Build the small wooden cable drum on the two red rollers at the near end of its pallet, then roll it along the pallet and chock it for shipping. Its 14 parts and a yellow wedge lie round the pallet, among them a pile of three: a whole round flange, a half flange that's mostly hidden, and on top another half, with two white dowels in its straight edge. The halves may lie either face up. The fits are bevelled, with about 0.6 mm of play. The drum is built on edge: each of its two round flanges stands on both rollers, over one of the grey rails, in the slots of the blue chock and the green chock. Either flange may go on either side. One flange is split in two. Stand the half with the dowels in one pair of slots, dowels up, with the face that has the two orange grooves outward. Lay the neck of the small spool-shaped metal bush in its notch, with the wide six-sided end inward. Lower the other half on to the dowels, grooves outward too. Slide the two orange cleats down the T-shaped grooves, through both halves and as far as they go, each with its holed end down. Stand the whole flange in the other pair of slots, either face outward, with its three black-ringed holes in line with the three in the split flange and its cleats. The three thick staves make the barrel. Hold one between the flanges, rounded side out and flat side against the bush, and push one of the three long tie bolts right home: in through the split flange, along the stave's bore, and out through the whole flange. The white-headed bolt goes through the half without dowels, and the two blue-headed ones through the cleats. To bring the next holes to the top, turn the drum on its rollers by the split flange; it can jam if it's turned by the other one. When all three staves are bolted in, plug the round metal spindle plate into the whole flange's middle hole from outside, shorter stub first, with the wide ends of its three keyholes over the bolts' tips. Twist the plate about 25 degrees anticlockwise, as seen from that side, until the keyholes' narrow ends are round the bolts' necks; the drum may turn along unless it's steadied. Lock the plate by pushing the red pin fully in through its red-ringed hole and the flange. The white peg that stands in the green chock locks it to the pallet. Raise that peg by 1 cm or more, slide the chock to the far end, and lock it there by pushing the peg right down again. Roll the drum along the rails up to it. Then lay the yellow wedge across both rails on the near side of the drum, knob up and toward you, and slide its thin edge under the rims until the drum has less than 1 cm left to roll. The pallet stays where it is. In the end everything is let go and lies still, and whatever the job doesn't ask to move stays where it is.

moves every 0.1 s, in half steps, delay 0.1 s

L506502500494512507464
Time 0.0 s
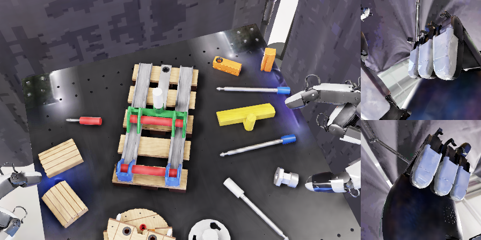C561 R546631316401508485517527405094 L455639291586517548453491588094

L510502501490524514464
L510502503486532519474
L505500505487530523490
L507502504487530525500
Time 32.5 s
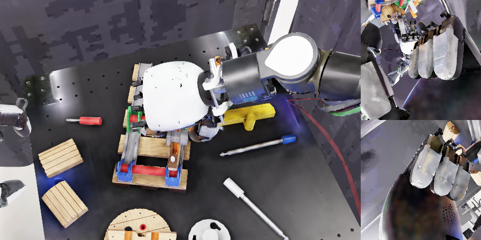C561 R501649329495596473600503492034 L447626308562576519504473596058

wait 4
R498502499500498500526
R498502499500498500526
R498502499500500500522
R502498499500500500513
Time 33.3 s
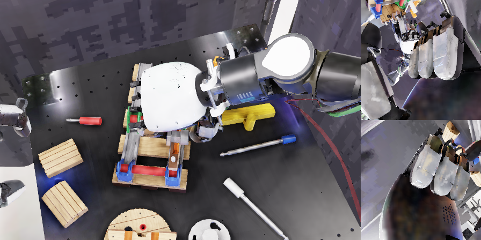C561 R500650329496596474600503493045 L447626308562576519504473596058

R505496504500500500509
R504498501500500500507
R503498503500500500506
R503498503500500500505
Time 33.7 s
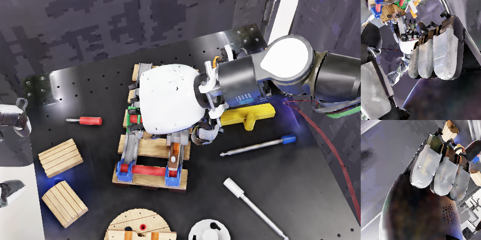C561 R500650329496596474600503493050 L447626308562576519504473596058

hold
R504466501500502500500
R506434502500504500500
R499456481509510511506
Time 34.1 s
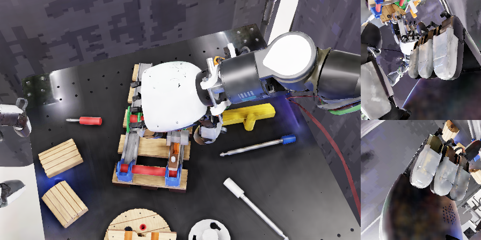C561 R500644328496596472600502491050 L447626308562576519504473596058

R494502455516516519506
R497536422510522515506
R494536415505528512505
R488528424506528508505
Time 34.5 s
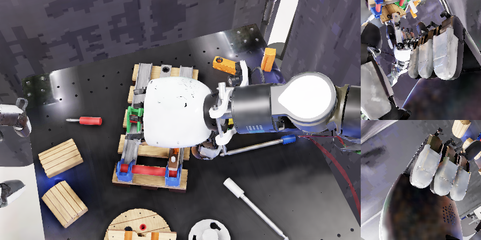C561 R499647318483597483597514478051 L447626308562576519504473596058

R483526425507526504500
R488520447502518501500
R485522440499518496500
R485524436503522490500
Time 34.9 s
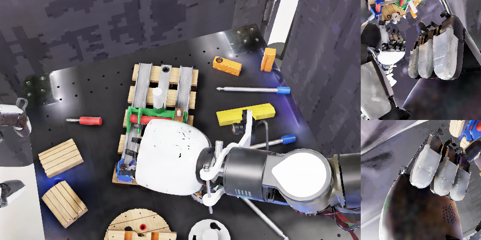C561 R497650309480598492592516465052 L447626308562576519504473596058

R484520444500516494500
R482520439498510491500
R487516451503512488500
R488516453501514488500
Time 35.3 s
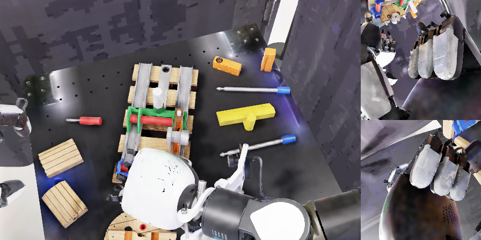C561 R496654301486599497588511454052 L447626308562576519504473596058

R486516455501508490500
R486512461500504492500
R490510470501504490500
R492508475501506490500
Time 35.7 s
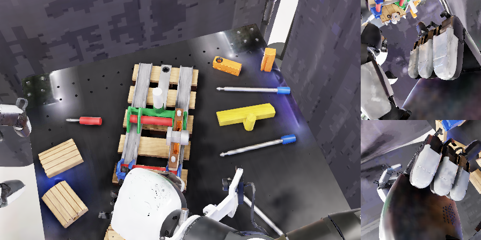C561 R495656295493600499586505450052 L447626308562576519504473596058

R490508476500504492500
R489504480502504492500
R489504480502504492500
R490504483502504494500
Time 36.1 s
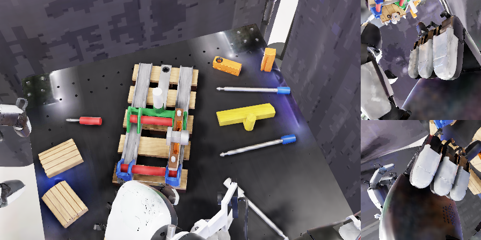C561 R494657292500600500584501446052 L447626308562576519504473596058

R493504488
R496502493
hold
hold
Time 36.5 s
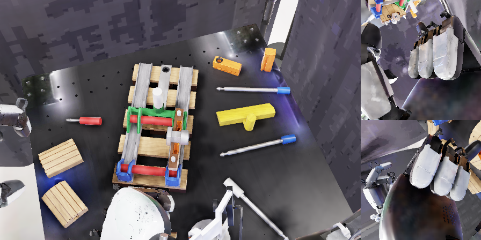C561 R493658290501600500584500446052 L447626308562576519504473596058

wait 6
R501512498
R501524496
R503528497
R503524497
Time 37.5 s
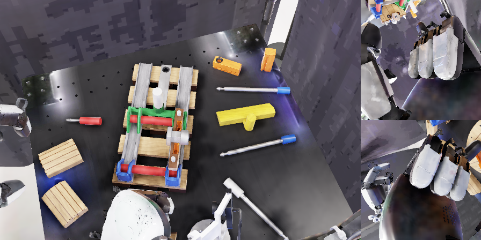C561 R493661290501600500584499445052 L447626308562576519504473596058

R501518498
R498516499
R499514498
R499514496498500501496
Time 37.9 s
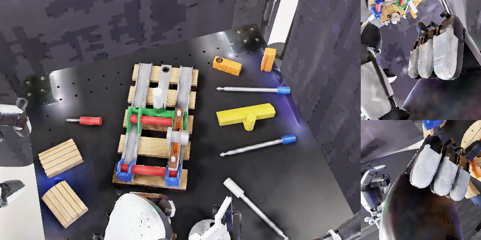C561 R493663291501600502584501445052 L447626308562576519504473596058

R500518494
R500516492
R501512490496498499460
R501512490496498499460
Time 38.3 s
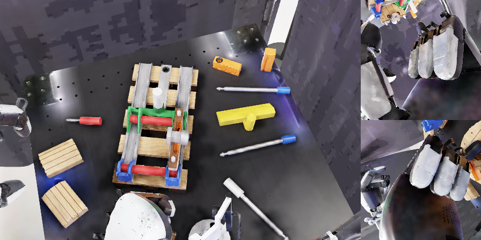C561 R493664291499600503584502445043 L447626308562576519504473596058

R503510490496500499461
R503510490496500499461
R503510490496500499461
R503510490
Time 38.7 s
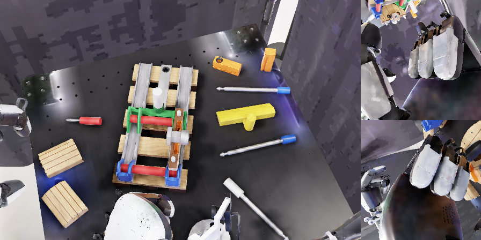C561 R493664291499600503584502445043 L447626308562576519504473596058

R502510492
R502508492
R502508492
R502508492
R502508492
R502508492
R502508492
R502508492
R502508492
R502508492
R502508492
R502508492
R513482506488508505490 L518496495509502505473
R520456516482516512490 L536492489518504509473
R523452521485516510490 L545490486514504502481
R524436542490520512490 L552488483518506501493
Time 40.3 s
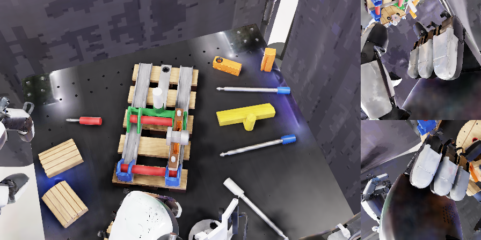C561 R496662289495599490580498440043 L452625307558578524508465593036

R527424547487524515490 L555486482528506510500
R532416548483526518490 L568486477531506509500
R534418549483528518490 L575486475529508506500
R536420549481528516490 L575486475529508508500
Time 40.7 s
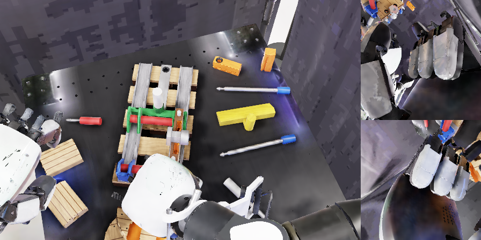C561 R500650295483596477570496429043 L462622304551577539516447583035

R537420547481528516490 L573486477530508510500
R536420549481528517490 L575488477531510509500
R538422550483528518490 L575488477529510508500
R527448539490520512490 L550494483516506502500
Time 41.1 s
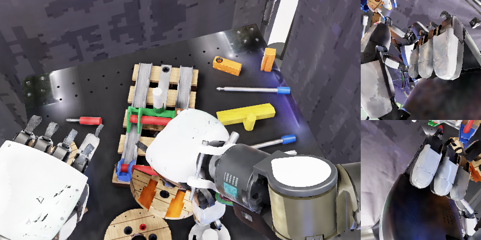C561 R506637300469589466558489419043 L474619300545571554527432568035

R527448537489520509490 L555494482518508503500
R532438536484524512490 L559490483526508511500
R523448529490518512490 L575488477530512510500
R517474528501510504490 L580490474529512508500
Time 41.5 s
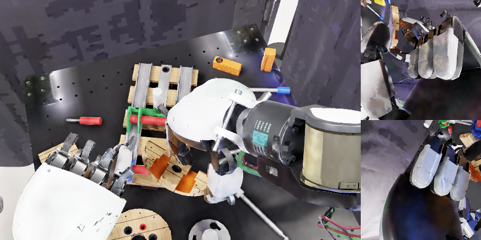C561 R509627305458582462549486414043 L483617298542565564535424554035

R511492513 L553496481516508502500
R504494507 L549498489514508502500
R504492509 L542496497519504507500
R504492509 L542496497515506504500
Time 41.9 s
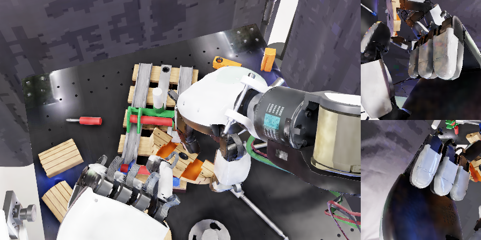C561 R510628306458582462548485414043 L492616295540557571542419542035

R502494507 L532506505506504500500
R501496504 L519512514
L512514516
L511512513
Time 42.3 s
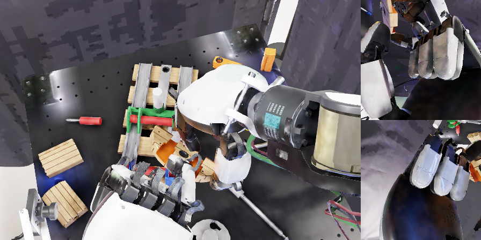C561 R510627306458583463548486414043 L496617297542555572542418538035

L509510513
L509510513
L507510512
L508510510
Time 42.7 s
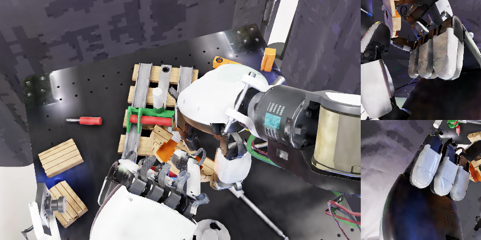C561 R510627306458583463548486413043 L497618299542555572542418538035

L505506505
L503504503
hold
hold
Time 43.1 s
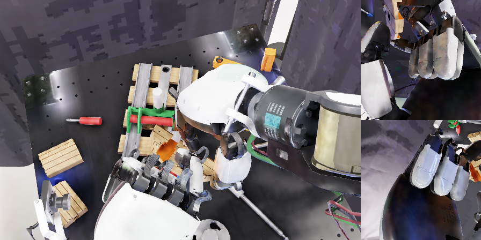C561 R510627306458583463548486413043 L498619300542555572542418538035

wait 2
L504506507503496503500
L506510514505492504500
L511514513504492501500
L510510509
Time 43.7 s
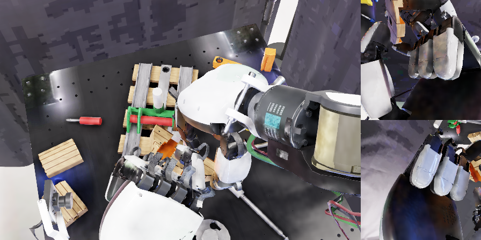C561 R510627307458583463548486413043 L498621302537554576543418538035

L509510507
L508508510
L508510510
L508508510
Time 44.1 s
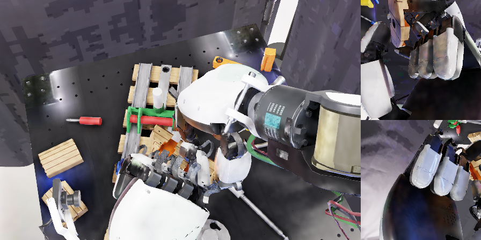C561 R510627307458583463548486413043 L500622304537553576542417538035

L506508508
L503504503499500502467
L502500501499500502467
L500500500500500500479
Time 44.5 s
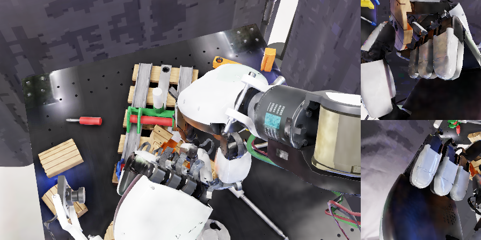C561 R510627306458583463548486413043 L500623305536554576543418538012

L500500500500500500492
L500500500500500500492
L501500498500500500492
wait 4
R500500500500500500519
R500500500500500500519
R500500500500500500516
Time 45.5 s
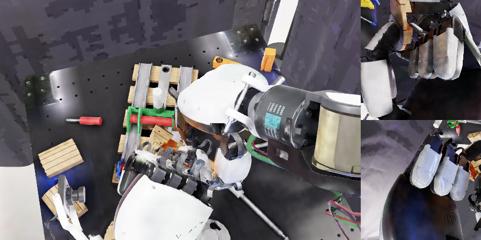C561 R510627307458583463548486413046 L500623305536554576543418538012

R500500500498500499510
R500500500498500499507
R501500498500500500506
R501500498500500500505
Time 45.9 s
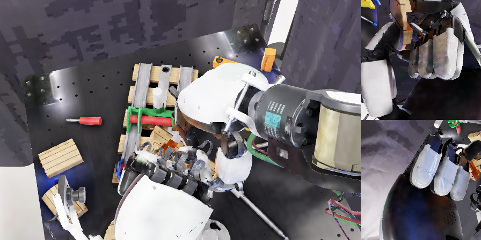C561 R510627307458583463548486413051 L500624305536554576543418538012

R500500500500500500505
R509486507500500500505 L500502508493510509492
R515472514500500500505 L499506518486520519492
R518462517 L493504527486524527492
R518460517 L483504531488522528492
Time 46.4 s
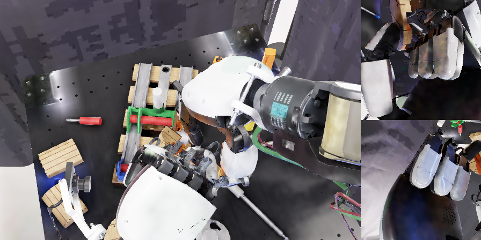C561 R513623308459583463549486414052 L503625306541563565554425539012

R533482515510492509500 L483504531488520528492
R546504515520484516500 L483504531488520530492
R560518515526480518500 L488504530490522528492
R567520519527480514500 L487504532492522529492
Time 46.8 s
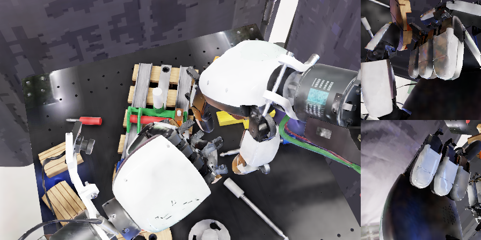C561 R519621311456584468558500419052 L502627310540577550571439536012

R568516523529478508500 L489504532493520527492
R567516521530478504500 L489502532493518525492
R565514520529478502500 L494502529494520523492
R564514522530476498500 L498502529494522523492
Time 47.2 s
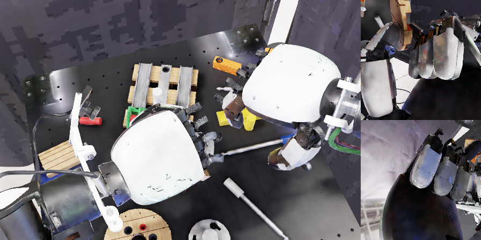C561 R530625315458588479571518432052 L500629314534587536583454531012

R561512521526474497500 L500504529493524525492
R559512518524474494500 L502504532491526526492
R559514518524470490500 L502504532491528526492
R557512520524468488500 L503504534491528526492
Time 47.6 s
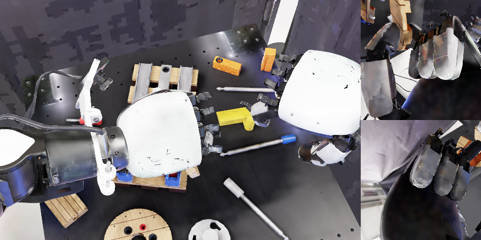C561 R540627317463592486583526451052 L500630318525594522593471520012

R553512517522466489500 L506506531489528524492
R550512514519466491500 L508506529487528523492
R533508509510480494500 L509504519492518514492
R529510508508480494500 L509504519494518515492
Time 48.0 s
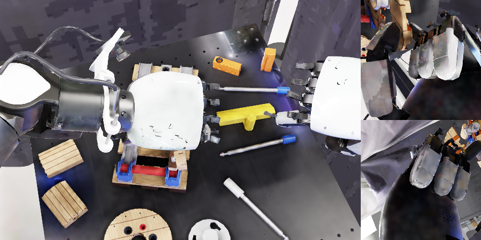C561 R549630321472595491592525471052 L499632323513598511599486507012

R525510507510474494500 L508506517489520516492
R526510505510476494500 L505504520492516514492
R512506503505488497500 L509504519490518514492
R502504499 L508504517487520517492
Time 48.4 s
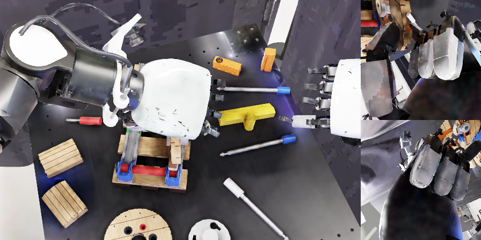C561 R553631322475597494596524484052 L499633325505600503600495496012

R497502497 L510504517489516516492
R499502498 L513506512496508507492
L511510505
L506514502
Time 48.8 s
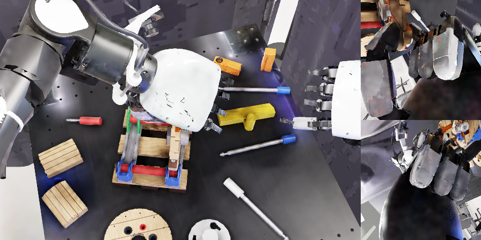C561 R553631322475597493596524485052 L501634328498600499599502489012

L499516502
L499510502
hold
hold
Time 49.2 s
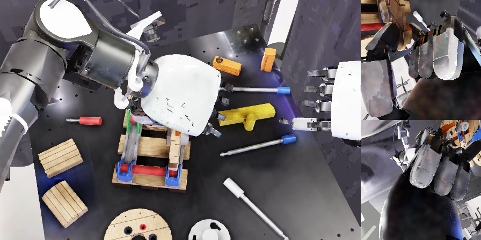C561 R553631321475597493596524485052 L500636327497600498599502489012

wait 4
L498506499499502498492
L497512497
L499510498
L499512498
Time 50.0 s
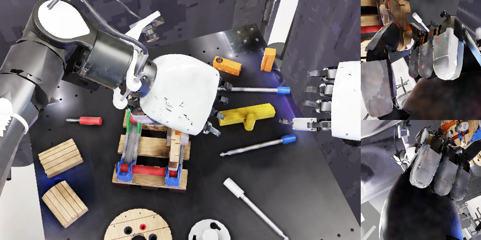C561 R553631321475597493596524485052 L500638328499600498599501489012

L499512502
L499512502
L500514500
L501514498
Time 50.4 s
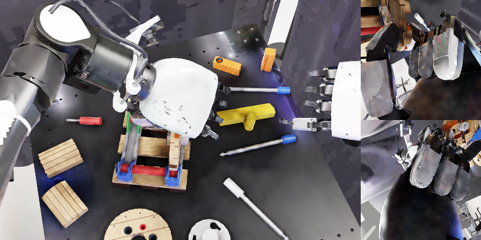C561 R553631321475597493596524485052 L500639328499600498599501488012

L501512498
L500506500
hold
hold
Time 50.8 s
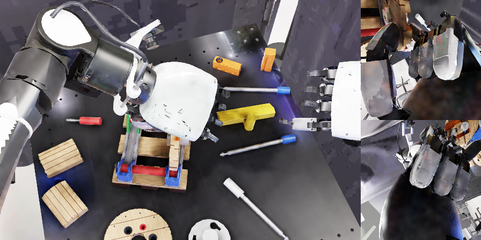C561 R553631321475597493596524485052 L500641328499600498599501488012

hold
hold
R497506518492512506476 L501502498500498500529
R497512534486526513476 L501502498500498500529
R496518545481532516483 L500482500500500500522
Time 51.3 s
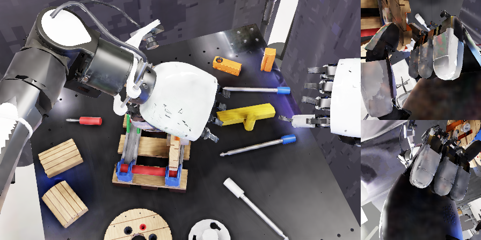C561 R553632325471595492594527478038 L500641328499600498599501489021

R495520542479532515494 L499460498500504500514
R492520543481532516500 L500448500500502500509
R491520541481532516500 L499448502500500500507
R491520541481530517500 L488466497498486493506
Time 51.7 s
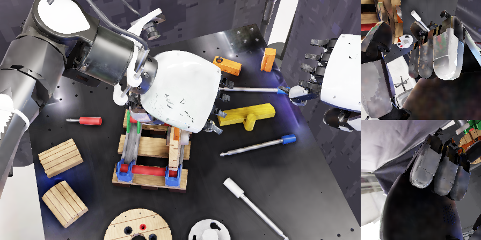C561 R552635333459590488583532455033 L501633328499600497599500489030

R491520541481530517500 L479478494495470486505
R491520541481530516500 L463486490492462483505
R491520541479532515500 L451488489492462485505
R489520540481530517500 L446488485492462483500
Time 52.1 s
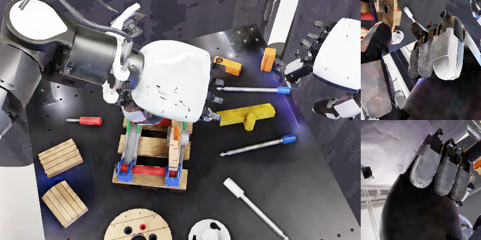C561 R551638341447584487568533435033 L497630326510599493599491509031

R488518542481530517500 L445488483494462484500
R488518542481530517500 L439490479492460483500
R488518542481532516500 L436492478492460483500
R488518542481532517500 L432494477492460485500
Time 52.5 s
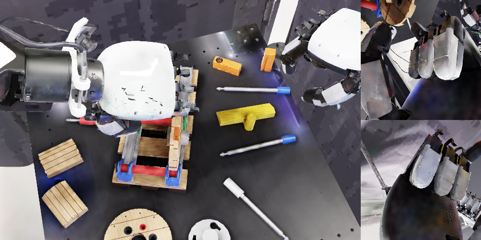C561 R550642350436577490549531419033 L488628323523597492592481533031

R487518540480530519500 L430494474492460485500
R489518540481530517500 L428494474492462483500
R487518540481530517500 L426494473492462483500
R485518539481530517500 L426496473492460485500
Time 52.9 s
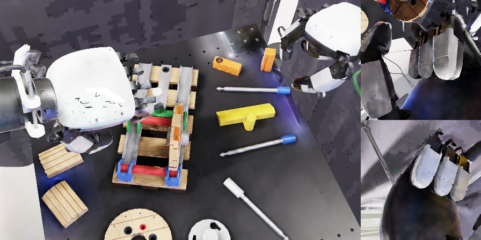C561 R549645358427568496528525407033 L477627319536593493579474556031

R485518539481530517500 L429496472492460485500
R485516539480530519500 L431496471492460485500
R485516539480530519500 L433496471492460483500
R484518541480530519500 L435496474492462483500
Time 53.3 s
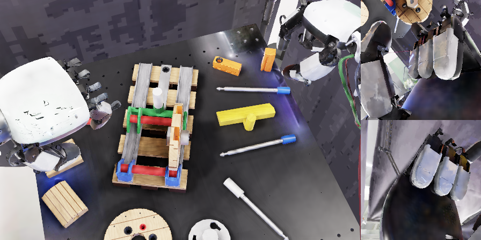C561 R548648367420560504506515401033 L466626315546589500559470575031

R483518539480530519500 L437498472490462483500
R485510523488518513500 L459498482492476490500
R483508522487518515500 L466498482492476490500
R488510528486520513500 L469496485495474488500
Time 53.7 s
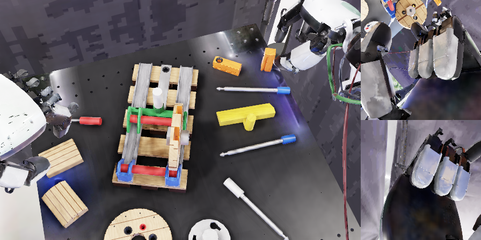C561 R546651373417554511490506401033 L457626312553585505541469586031

R491508526488520513500 L474498482492478490500
R490504512493510509500 L473498486492478490500
R493502502 L477498487494478490500
R496498499 L480498488494480490500
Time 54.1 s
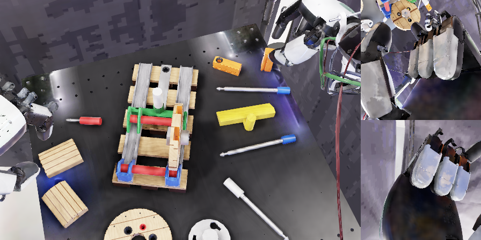C561 R545652376415551516481500402033 L452626310558581510526470592031

L484498489496484493500
L484498489496482493500
L486498490494478490500
L486496490493476488500
